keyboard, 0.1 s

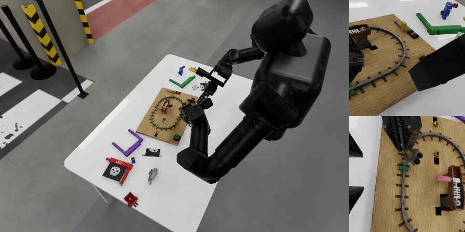R 143 947 860, -50 85 -19, 21 33 92, 37. L 59 958 831, -16 68 72, 47 69 -55, 6. Camera 1082, 0 78 63, 100 0 0

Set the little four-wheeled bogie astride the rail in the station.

R> a1 r1 x1 L> a1 f3 w1 k1 q2 l3 x6
